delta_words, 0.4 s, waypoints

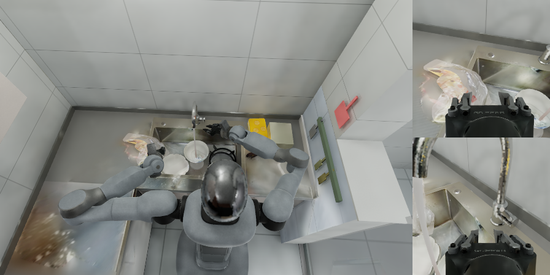R -7 1279 819, -63 57 53, 64 0 77, 29. L -297 1206 627, -15 71 69, 98 0 21, 54. Camera 1590, 0 86 50, 100 0 0

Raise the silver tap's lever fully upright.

R left 5 down 3 away 8 tipaway 0 close 29 L open 1
